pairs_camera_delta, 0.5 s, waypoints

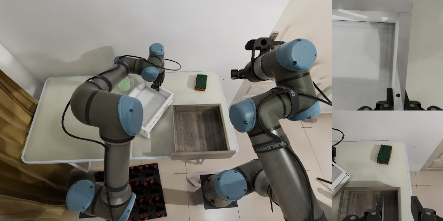R 293 -135 743, -4 -3 100, 100 -3 4, 39. L -49 -138 1182, -2 52 85, 49 -74 46, 12. Camera 1028, -1 -48 -88

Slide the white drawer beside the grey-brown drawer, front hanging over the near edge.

R: position x=+0 y=+0 z=+0 rotation rx=+0.0 ry=+0.0 rz=+0.0 grip=-1 | L: position x=-131 y=+95 z=-53 rotation rx=-0.3 ry=-14.6 rz=-27.4 grip=-12
